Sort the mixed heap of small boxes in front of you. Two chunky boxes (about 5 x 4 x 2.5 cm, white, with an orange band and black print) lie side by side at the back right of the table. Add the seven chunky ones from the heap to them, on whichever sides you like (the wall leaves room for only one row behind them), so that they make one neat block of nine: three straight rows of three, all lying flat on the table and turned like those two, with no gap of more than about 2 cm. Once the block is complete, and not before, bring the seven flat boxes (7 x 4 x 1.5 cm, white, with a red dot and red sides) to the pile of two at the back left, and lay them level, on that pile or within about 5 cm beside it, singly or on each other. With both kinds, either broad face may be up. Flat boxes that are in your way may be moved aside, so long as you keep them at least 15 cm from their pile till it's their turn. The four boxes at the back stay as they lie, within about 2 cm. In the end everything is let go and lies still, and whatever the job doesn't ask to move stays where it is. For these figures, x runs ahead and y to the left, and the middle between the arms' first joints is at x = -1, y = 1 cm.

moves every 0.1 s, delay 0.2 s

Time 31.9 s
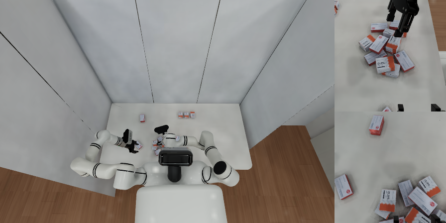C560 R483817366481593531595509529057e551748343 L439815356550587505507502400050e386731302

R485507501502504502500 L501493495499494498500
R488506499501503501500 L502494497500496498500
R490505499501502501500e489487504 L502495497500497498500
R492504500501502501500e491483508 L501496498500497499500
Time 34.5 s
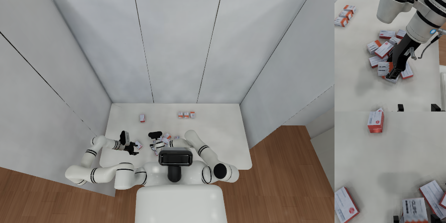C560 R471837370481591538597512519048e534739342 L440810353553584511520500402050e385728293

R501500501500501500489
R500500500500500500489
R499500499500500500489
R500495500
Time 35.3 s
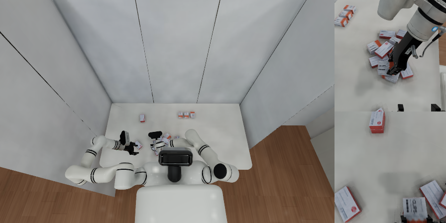C560 R471834370481591538597512519033e535737343 L440810353553584511520500402050e385728293

R501495502e498490503
R500499502
hold
hold
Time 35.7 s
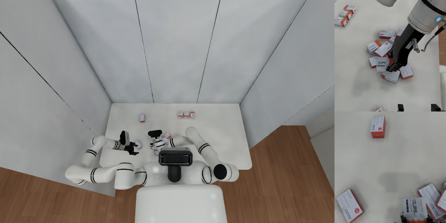C560 R471830370481591538597512519033e535734345 L440810353553584511520500402050e385728293

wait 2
R512497510500501500490
R523495519500502500490
R530494526500504500490
R529495525500503500490
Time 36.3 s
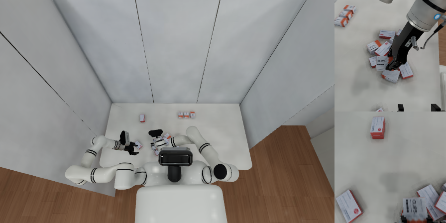C560 R475829373481591538598512519033e539733347 L440810353553584511520500402050e385728293

R529496525500503500490
R530497525500503500490
R530498524500503500490
R530499524499503500490
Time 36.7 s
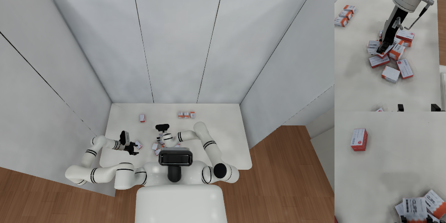C560 R487827383483591539598512515033e549730352 L440810353553584511520500402050e385728293

R529500524499503500490
R529500524500504500490
R530500524500504500490
R530500524500503500490e525504500
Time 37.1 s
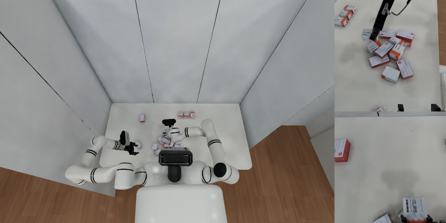C560 R499827393484591539599512512033e560729354 L440810353553584511520500402050e385728293

R530501525500503500490e525505499
R531502524499504500490
R530501523499504500490
R529500524500504501490
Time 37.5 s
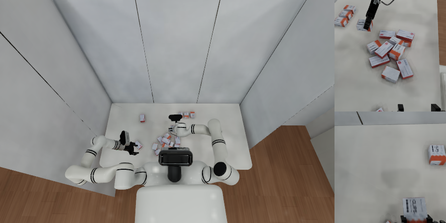C560 R510827401486591539599511509033e568729354 L440810353553584511520500402050e385728293

R529501524500503501490
R529502524
R528504523499504500490
R528506522499505501490
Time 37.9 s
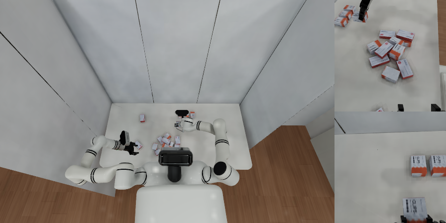C560 R522828410487591539599511507033e573729353 L440810353553584511520500402050e385728293

R527507521500504501490
R525512519500504501490
R520516516499503501490
R514517510499503501490
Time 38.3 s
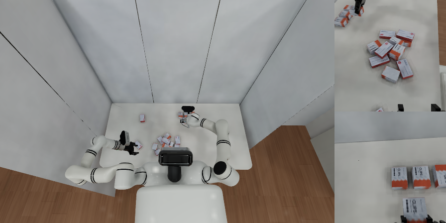C560 R535831420489591540599511502033e575731352 L440810353553584511520500402050e385728293

R507512505
R502512501
R499513500
R499513498
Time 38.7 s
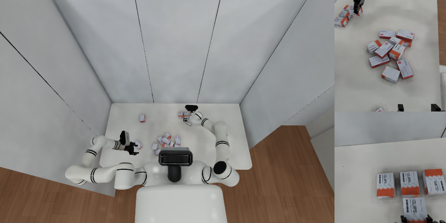C560 R538836423489591540599512500033e574735351 L440810353553584511520500402050e385728293

R498511498
R499509498
R498508498
R499508499
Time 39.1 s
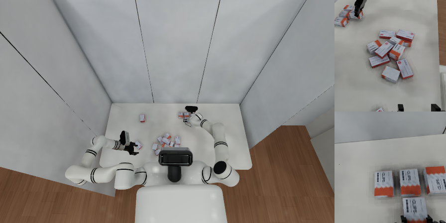C560 R538840423489591540599512499033e571738350 L440810353553584511520500402050e385728293

R499509499
R499507498
R498504498
hold
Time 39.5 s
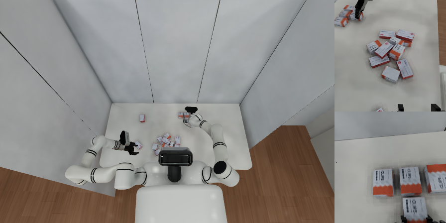C560 R538843423489591540599512499033e570739350 L440810353553584511520500402050e385728293

hold
hold
hold
hold
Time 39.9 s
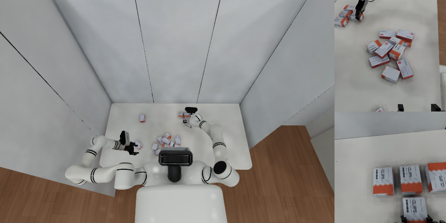C560 R537843422489591540599512499033e569740349 L440810353553584511520500402050e385728293

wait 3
R501500499500500500518
R501500500500500500518
R501500500500500499514
hold
hold
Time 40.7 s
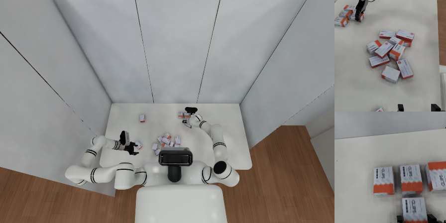C560 R538843422489591540599512499048e569740349 L440810353553584511520500402050e385728293

hold
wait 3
R500495500
R500490500
R502487502
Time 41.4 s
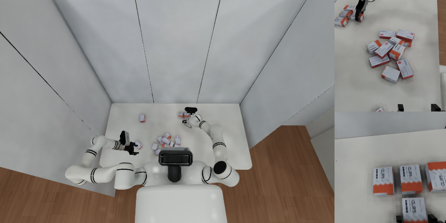C560 R537843422489591539599512499048e570739350 L440810353553584511520500402050e385728293

R503487502
R502487498501497500500
R502488494501494500500
R506486488502489500500
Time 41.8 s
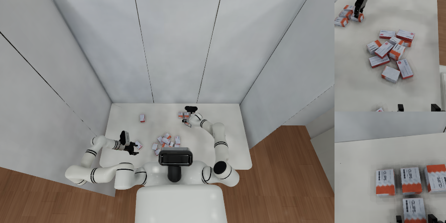C560 R536837421488591540599512501048e575735350 L440810353553584511520500402050e385728293

R507482482503486499500
R509483478504485499500
R509484476504483500500
R510487476503485500500 L512503509499496501510
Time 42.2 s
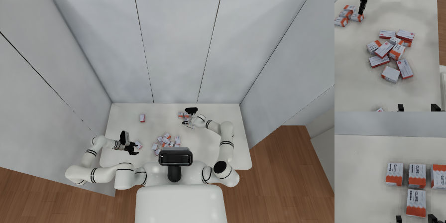C560 R536830412479589540596511525048e588729348 L440810353553584511520500402050e385728294

R509488479503488500500 L524505517498491503510
R506489480503490500500 L529505520500492503507
R506488478503490499500 L528506520500493503500
R507487474503488499500 L529507521499493503500
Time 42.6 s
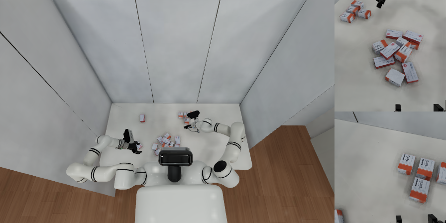C560 R538826404473588539591510541048e598725344 L447811358549586515531498405059e386730298

R507487475502489500500e523492485 L529506521500494503500
R508488476502490500500e522493484 L529507520500494503500
R506488475502489500500 L530509520500493503500
R506488476503489500500 L530508520500494503500
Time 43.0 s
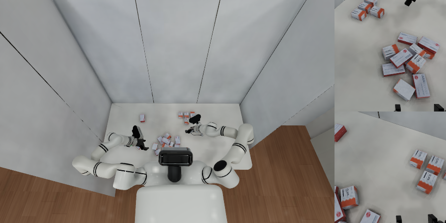C560 R539821393467587537583508556048e606721339 L458815365543588518543497410059e389734309

R506489477503490500500 L529510518499494503500
R506490476503489500500 L529511519499493504500
R505490478502489500500 L528511518499493504500
R505491478502489500500 L529512518499494503500
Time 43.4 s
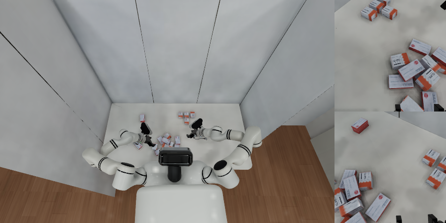C560 R539816382461585534571505570048e612716334 L469819372537591521555498416059e398741321

R504491478502489500500e512491486 L527514517499493503500
R504492480502490500500e511493486 L526513515499493503500
R504496488500496500500 L517508509499496502500
R503496490501496500500 L513508507499497502500
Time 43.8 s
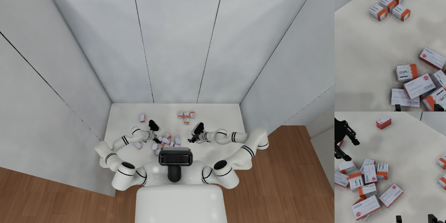C560 R540812373456585530558502581048e616711330 L480824379530592524564499423059e409747330

R502496489501495500500 L511509508499496502500
R503497490501495500500 L513508507500497501500
R502497493501496500500e505500493 L510507505500498501500
R500497494e505503492 L508506504500498501500
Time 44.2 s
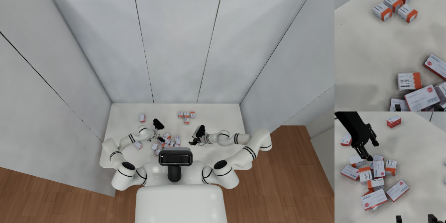C560 R541811369454585527553501585048e617709327 L485827382527593525568499427059e416749334

R501499493500499500500 L507504504500498501500
R502499495501498500500 L505503503
R502499497501498500500 L504503502499499501500
R502500496500498500500 L504504503
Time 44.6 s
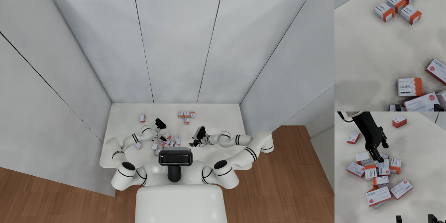C560 R541810367453584527550500587048e619708325 L488829384526593525570500429059e420751336

R500499496 L505503503500499501500
R500498498500499500500e503503495 L505502502
Re503504495 L503501501
R501501498
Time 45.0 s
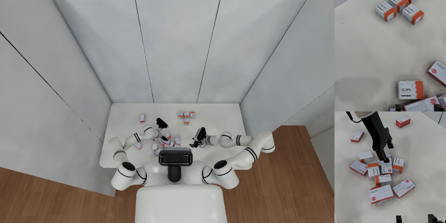C560 R541810366452584526547499588048e619707325 L489830385525594525571500430059e422751337

hold
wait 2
L507509507
L513518514
L515518513
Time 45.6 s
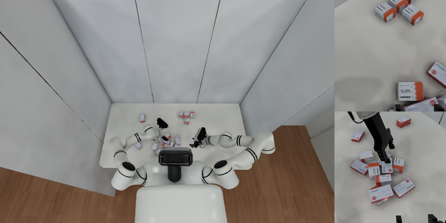C560 R541810365453584526547500588048e619708324 L490832386524594525571500430059e425752337

L513514510
L509512508
L507510506
L506510504
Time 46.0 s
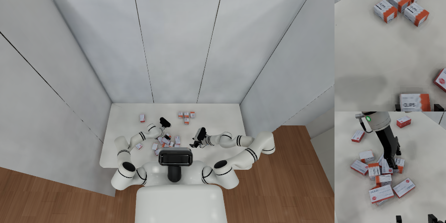C560 R541810365452584526547500588048e620708324 L494839390524594525571500430059e431753339

L506510504
L505508503
L504506502
L502503500500500500477
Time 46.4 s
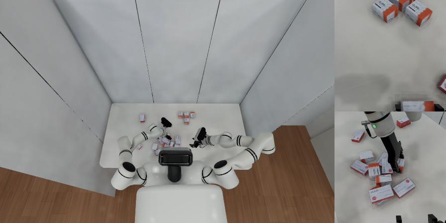C560 R541810365452584526547500588048e620708324 L496843392524594525571501430059e434754339

L502501500500500500477
L501500500500500500484
L500500500500500500490
L500500500500500500490
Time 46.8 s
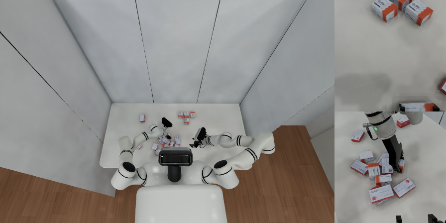C560 R541810365452584526547500588048e620708324 L497843392524594525571501430046e435754339

L500500500500500500490
L500496500
L500491500
L499485501
L499482501
L500479501
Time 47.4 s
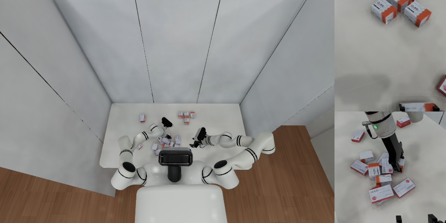C560 R541810365452584526547500588048e620708324 L497839392524594525571501430046e434753340

L500477501
L499485501
L499495501
hold
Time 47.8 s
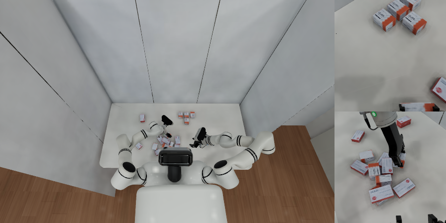C560 R541810365452584526547500588048e620708324 L497833392524594525571501430046e433751341

hold
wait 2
L503500513
L506501526
L508498520
